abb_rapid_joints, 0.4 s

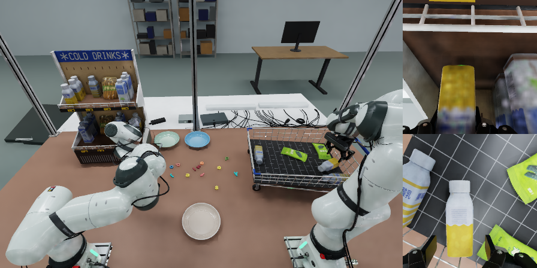R joints 4 -3 -37 -136 0 136 -144, 425 -792 191, 2 1 -100, 92 38 2, 70. L joints 95 -78 -97 -120 -130 143 -121, 717 429 220, 81 1 -59, -1 100 0, 46. Camera -361 8 996, 79 -3 -61, -4 -100 0
T_ROB_R: MoveAbsJ [4.4,-3.0,-36.6,-136.0,-0.1,135.6,-144.4], vmax, fine, tool0;
T_ROB_R: g_MoveTo 69.8;
T_ROB_L: MoveAbsJ [94.6,-78.4,-97.2,-119.6,-130.3,143.1,-121.2], vmax, fine, tool0;
T_ROB_L: g_MoveTo 46.1;

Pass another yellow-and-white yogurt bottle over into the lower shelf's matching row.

T_ROB_R: MoveAbsJ [4.2,-2.0,-37.0,-135.7,-0.4,135.7,-145.5], vmax, fine, tool0;
T_ROB_R: g_MoveTo 69.7;
T_ROB_L: MoveAbsJ [93.7,-78.2,-96.8,-120.1,-129.5,144.0,-121.3], vmax, fine, tool0;
T_ROB_L: g_MoveTo 5.9;
